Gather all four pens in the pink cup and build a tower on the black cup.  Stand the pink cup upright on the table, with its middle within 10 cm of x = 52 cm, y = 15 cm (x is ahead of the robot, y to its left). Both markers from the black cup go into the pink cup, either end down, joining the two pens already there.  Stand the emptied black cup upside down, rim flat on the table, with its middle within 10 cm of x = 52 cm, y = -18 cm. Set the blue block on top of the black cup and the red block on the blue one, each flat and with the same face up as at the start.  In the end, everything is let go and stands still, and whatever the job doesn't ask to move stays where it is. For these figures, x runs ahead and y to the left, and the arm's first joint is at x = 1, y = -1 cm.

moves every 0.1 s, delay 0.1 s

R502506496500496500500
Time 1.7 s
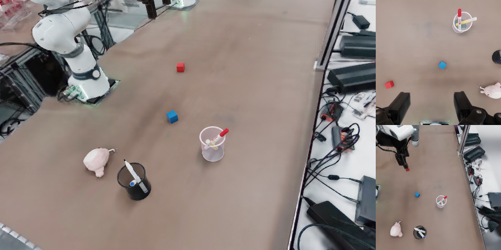C547 R472573431499600504459503409065e369516484

R504512493500493500500
R508524486499486500500
R511534479499481500500
R509529480498484500500
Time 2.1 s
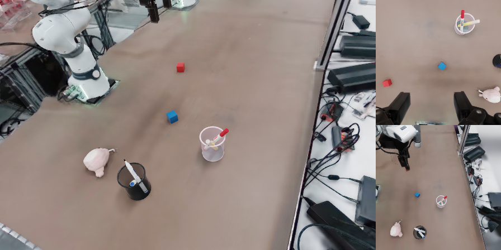C547 R473576430499600504466504406065e370516483

R508532478498483500493
R509533476497480500493
R506525480497483500493
R507528478497482500500
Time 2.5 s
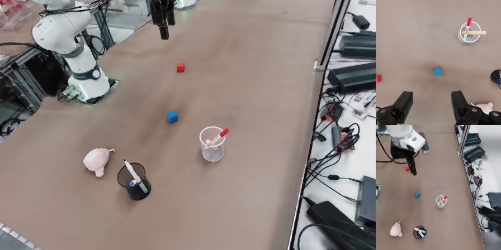C547 R476587425499600504483503401058e374517481

R508531476497480500500
R506525479497483500500
R507529477497482500494
R508532475497480500494
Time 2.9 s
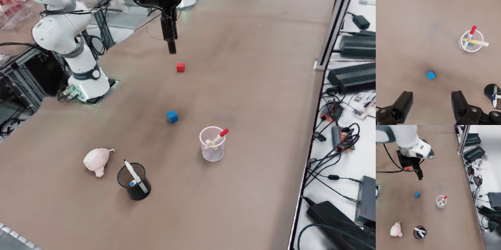C547 R479595420498600502501502400057e377517479

R506525478497483499495
R507529476498482500500
R508532475497480500500
R506525478497483500500
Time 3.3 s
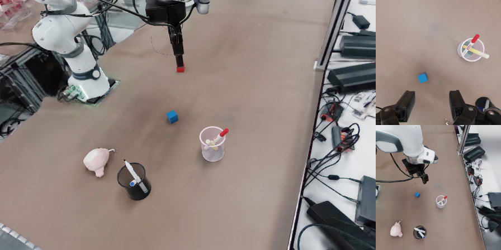C547 R481604415499600501519501402052e381519476

R508529477497482500494
R508532475497480499494
R506525478498483499494
R507529476498482499500
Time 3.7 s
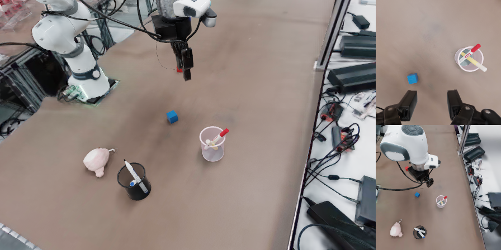C547 R484614409500600500536500407046e386520474

R508531475498480499500
R508525480498483499500
R509529479499482499494
R511532478499480499494
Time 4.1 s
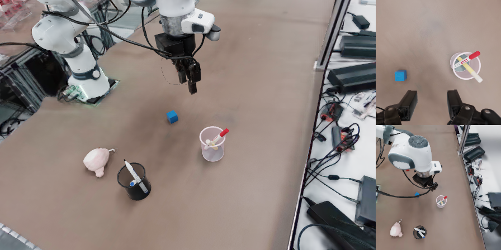C547 R486623404500600498552498415045e390522471

R509525481499484499495
R511528479499483499500
R513528479500482498500
R513523481500483498500
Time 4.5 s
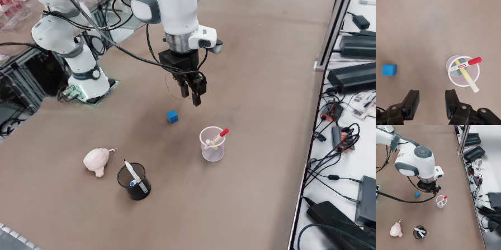C547 R488632399501600497567497425039e395525468

R514522482500485498494
R514519485501487498494
R514516487501488497495
R514513489502489497500
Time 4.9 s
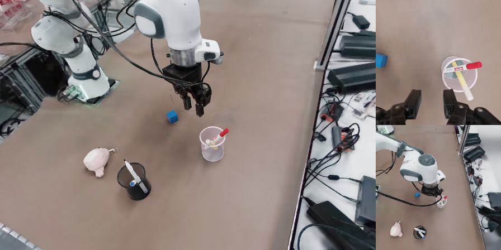C547 R489639394501600496577497436033e399528464

R513511491502491497500
R511506493502494497500
R511505494502495497500
R511505495502495497500
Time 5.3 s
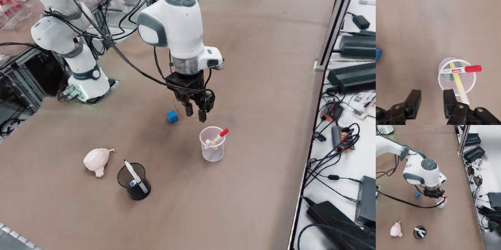C547 R491643391502600496582497443034e401530462

R511505495502495497500
R511506494501494497500
R510506495501495497500
R509504496502497498500
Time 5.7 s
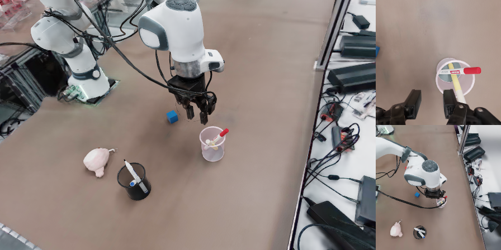C547 R491645390502600496585496447034e402531461

R508501497502498498500
R508499498502499498500
R507498498502499498500
R507498499502499498500
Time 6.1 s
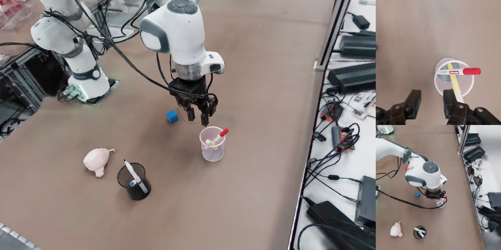C547 R492646389502600496585496448034e403532460

R506498499502499498500
R506498500502499498500
R506498500502499498500
R506498500502499498500
R506498499502499498500
R506498499502499498500
R505499499
R504500500
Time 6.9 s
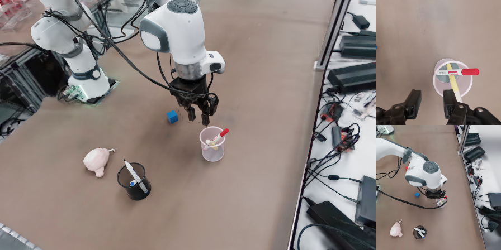C547 R493646389503600496586496449034e403532460

R504500500
R504500500
R504499500
R504499500
R504499500
R504499500
R504499500
R503500500
R502500500
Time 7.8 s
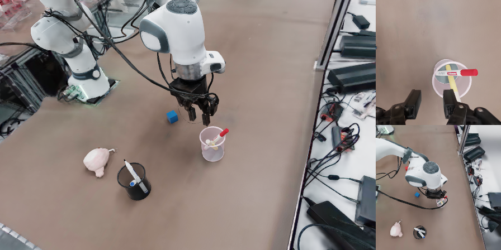C547 R493646389504600497586495449034e403532460

hold
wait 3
R500508501
R500516501
R500527501
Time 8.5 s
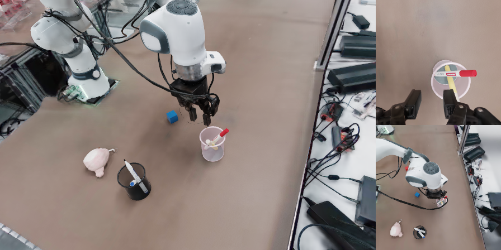C547 R494647389504600498586495449034e403532459

R501534500
R501532499
R500529500
R499524501
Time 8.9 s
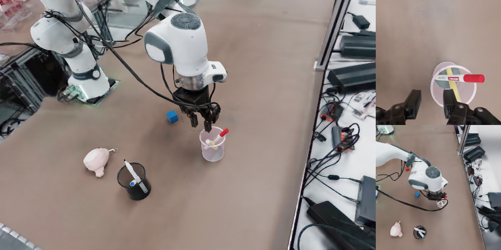C547 R494654389503600498586496449034e406535458

R499518501
R498514502
R498511502
R498510502
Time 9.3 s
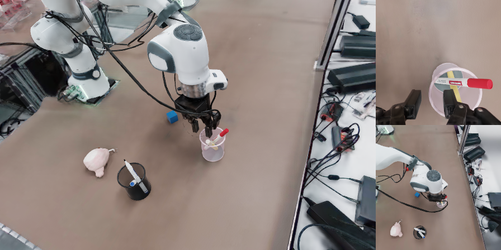C547 R494661389503600499586497449034e408538456

R498510502
R498510502
R498510502
R498507502
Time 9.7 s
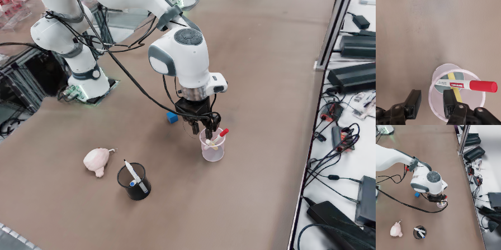C547 R494664389503600499586497449034e409538455

R498504502
R498502502499500499467
R498501502499500499467
R498500502499500499468
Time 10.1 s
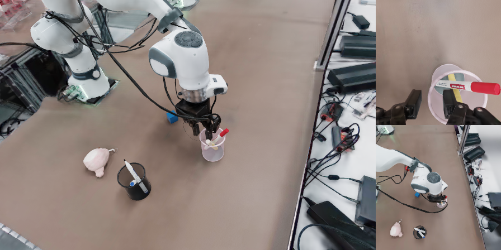C547 R494665389503600498586496449026e410539455

R498500502499500499481
R498499502500500499493
R498499502
R498498502
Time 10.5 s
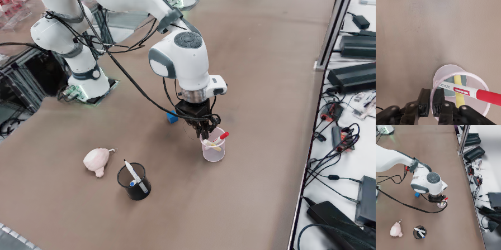C547 R494666389504600498586496449003e410539455

R498498502
R498498502
R498498502
R498498502
R498498501
R498498501
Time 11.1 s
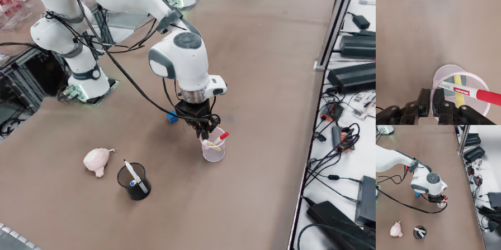C547 R494666389504600498586496449003e410539455

R498497502
R498497502
R498497502
R498497502
R498497502
R498497502
R498497502
R498497502
R498498501
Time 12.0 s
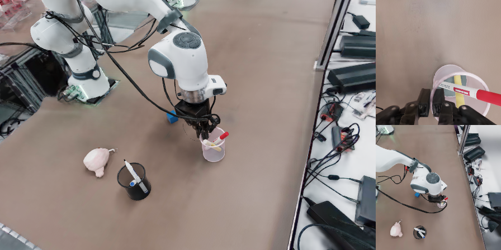C547 R494666389504600498586495449003e409539455

R499498501
hold
hold
hold
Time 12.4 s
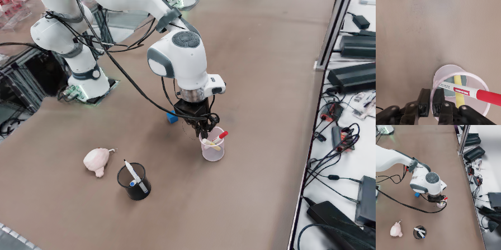C547 R494666390504600498586495449003e409538455

hold
R501488499
R500477499
R499472513
R496471528
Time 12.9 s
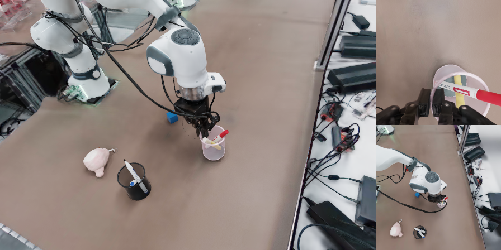C547 R494663389505600498586494449003e408537456

R493476536
R490485545
R488492549500502503498
R488498551499502503498
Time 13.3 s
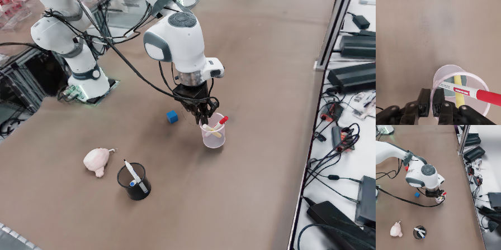C547 R494656399507600499587494451003e404532461

R490499538499503502498
R491500536498503502498
R491500535497503502498
R492500539497503501498
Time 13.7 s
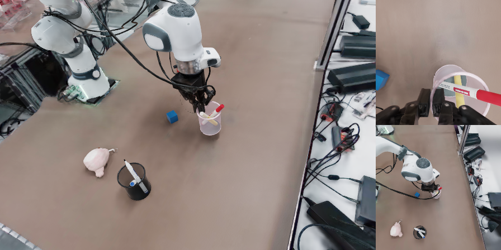C547 R492656413505600501587496451003e400528466

R494499531497502501498
R493499532496502501498
R492499534496502502498
R492499538496502502498
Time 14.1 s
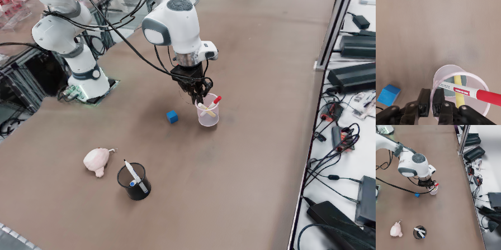C547 R491657425506600501587496450003e397525470

R494499530496502501498
R494498531496502501498
R493499532496502501498
R493499537496502501498
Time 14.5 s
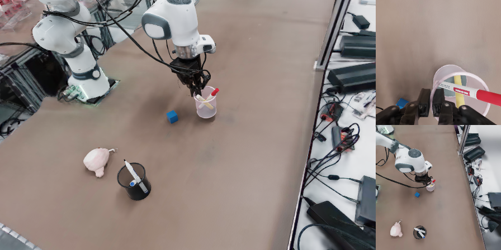C547 R490658437505600501587496450003e395523474

R495498529496501501498
R495498531496501501498
R495498533496502501498
R495498538496502500498
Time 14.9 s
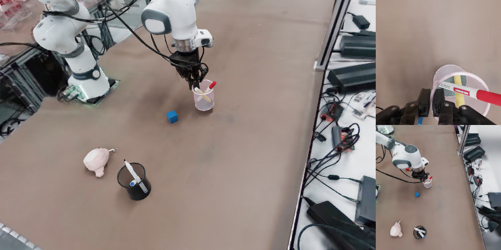C547 R488659448505600501587497450003e393522477

R496498529496502500498
R496498531496502500498
R496497532496502500498
R497498534496502500498
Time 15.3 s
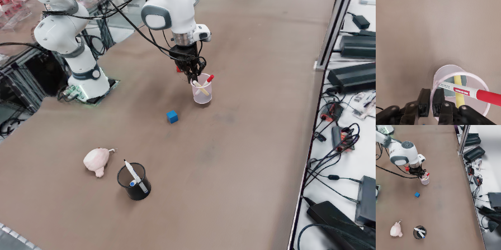C547 R487660460504600501587497450003e391521480

R498497529496501500498
R498500524496501500498
R499502518496502500498
R500504514496502500498
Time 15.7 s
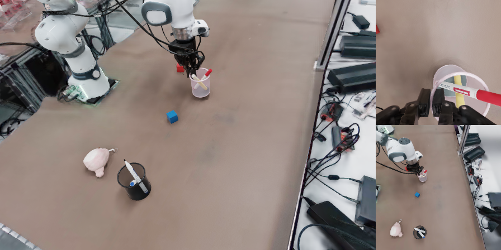C547 R485661471504600501587497450003e389520483

R501504512496502499498
R502504510496502499498
R503503507497501499498
R503504503497501500498
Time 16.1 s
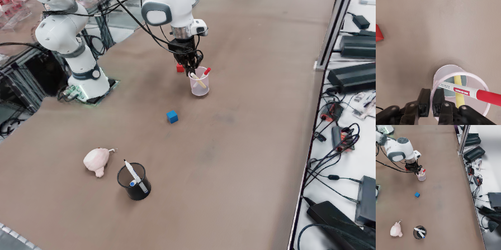C547 R484662475504600501586497450003e390520484

R504505500497501500498
R505507498497502500498
R506509498497502500498
R507510498497502500498
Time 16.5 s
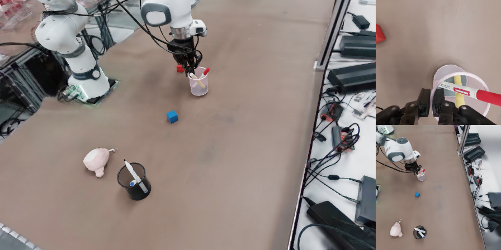C547 R483663476504600501587497450003e390520484

R508508498497502500498
R509507498497501500498
R509506498497501500498
R509506498497501500498
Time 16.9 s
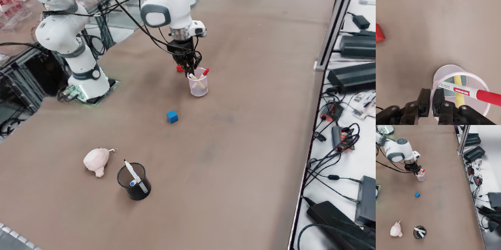C547 R483664476504600500586496450003e390520484

R509506498497501500528
R509506498497501500528
R509506499497502500527
R508506499497502501516
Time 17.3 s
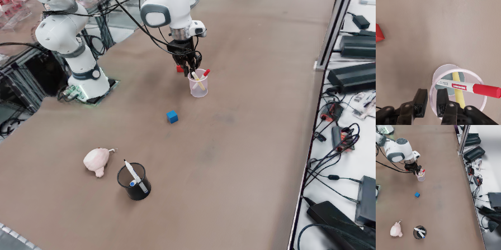C547 R483664476505600500587496450014e390520484

R507507499497502501506
R507507499
R507507498
R507507498
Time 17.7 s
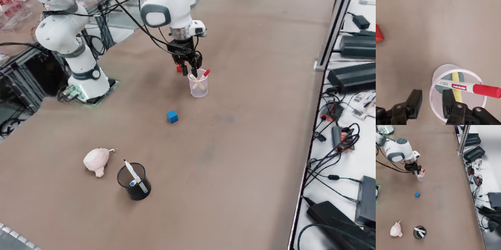C547 R483664476505600500586496450031e390520484

R507507498
R507507498
R507507498
R508506499
R508504499
R507502498
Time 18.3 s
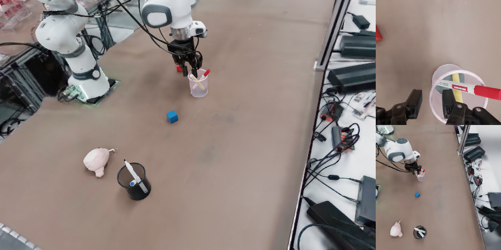C547 R484665476504600498586495449031e391521484

R505501497
R504500496
R504499497
R504499497
R504499497
R503500497
R503500497
R503500498
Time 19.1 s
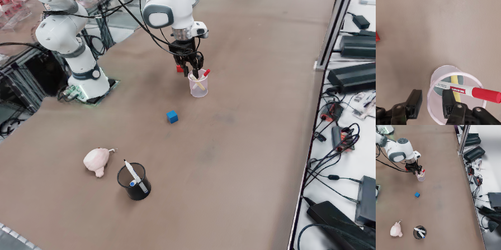C547 R484666476504600498586495449031e392521484

R502500498
R502500499
R502500499
R502500499
R502500498
R502500498
R502500498
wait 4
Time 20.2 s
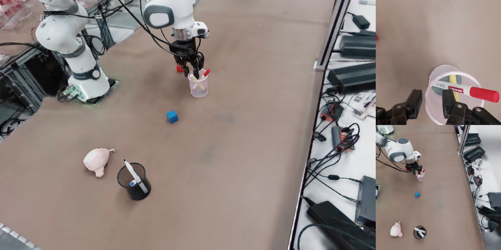C547 R485666476504600497586495449031e392521484

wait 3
R499488500
R499476500
R498453501501503500500
R496432501501506500500
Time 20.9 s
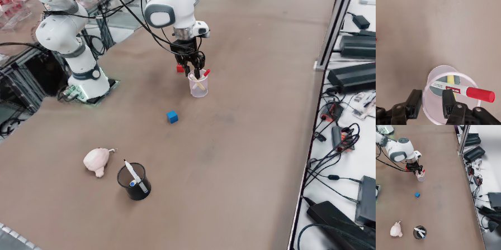C547 R486664475504600497586495449031e392521484

R490426494501514500500
R484428488502520499500
R477447477503523499500
R472465469503524500500
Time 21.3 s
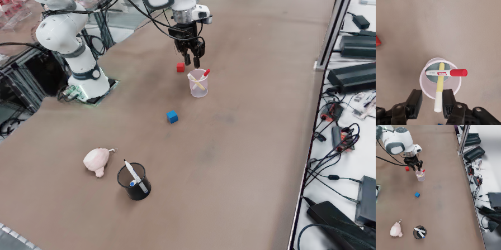C547 R487646472504600494578494438031e383518486

R474480471504520500500
R473489470504520500500
R472493470504520500500
R472493472504519500500
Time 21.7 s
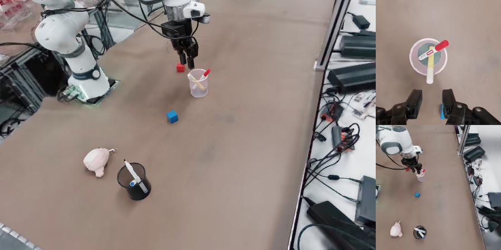C547 R482640460502600494563494423031e377517485

R471492469504519499500
R471492468504519499500
R471492468504519499500
R470493467504519499500
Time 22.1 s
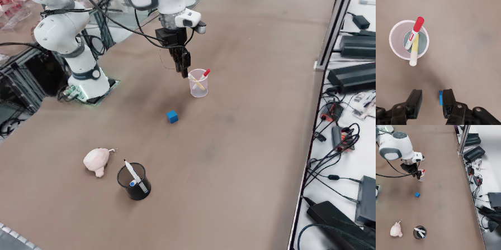C547 R477640447501600494547494412031e375517484

R471494467504518499500
R471495467503519499500
R477494480503513499500
R478495480503513498500
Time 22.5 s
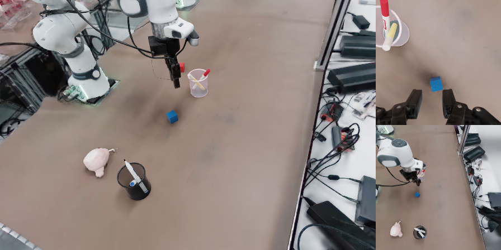C547 R471640434500600495530495405031e374517482

R478495477503514498500
R476496471503517498500
R480496479503513499500
R482496477503514499500
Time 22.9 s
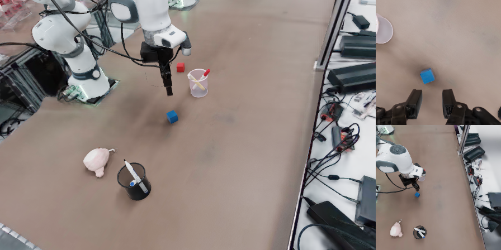C547 R465641425500600495517495401031e374517481

R483497474503515499500
R482498468503517499500
R486498475503512499500
R487500473503513499500
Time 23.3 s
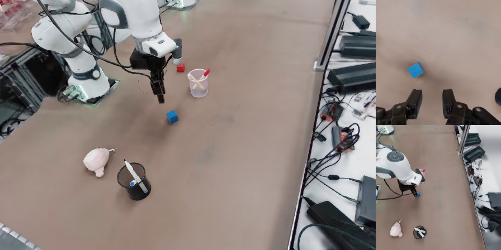C547 R461640416500600495504495400031e373517480

R487501471503514499500
R486502465503517499500
R490502474503513499500
R490502472504513499500
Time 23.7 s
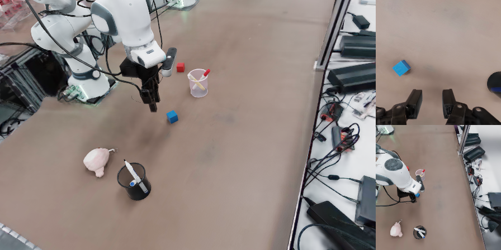C547 R455640405499600495488495401031e374517477

R490502471504515499500
R488502465504517499500
R491501475504513498500
R491502474504514498500
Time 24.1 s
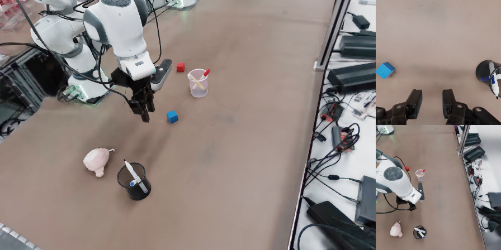C547 R450641394498600495474494404031e376518474

R491502472505515498500
R489501467505517497500
R493501475505513497500
R493502473504514497500
